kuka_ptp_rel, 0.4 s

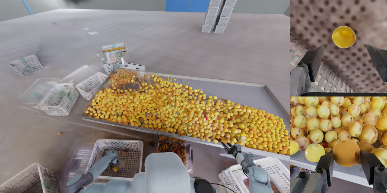R joints -137 48 101 104 62 -18 -36, 316 -621 493, 88 3 -46, 3 -100 0, 38. L joints 43 -24 31 -92 -137 18 -60, 277 413 85, -9 9 -99, 63 -77 -13, 65. Camera -50 67 1504, 70 -2 -72, -6 -100 -2

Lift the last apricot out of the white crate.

R: PTP_REL {A1 0.45, A2 -0.16, A3 -1.91, A4 -0.01, A5 -0.63, A6 0.93, A7 1.43}
R: GRIP(30.9)
L: PTP_REL {A1 1.04, A2 -3.37, A3 1.31, A4 5.55, A5 3.21, A6 0.43, A7 3.88}
L: GRIP(66.4)
